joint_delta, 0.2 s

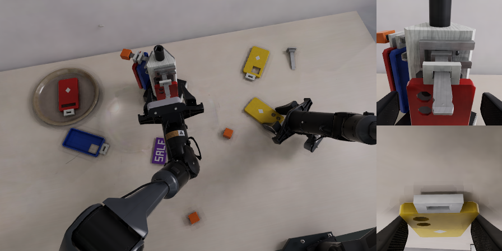R joints -26 114 -45 90 31 44, 383 -306 17, 52 38 -76, -59 81 0, 59. L joints -51 135 -79 -62 -57 34, 477 -8 133, 99 -1 -14, -1 -100 -1, 80. Camera 116 11 764, 37 -8 -92, -21 -98 0

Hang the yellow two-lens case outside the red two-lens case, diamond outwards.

R502463496432501581459 L474475543485478489501
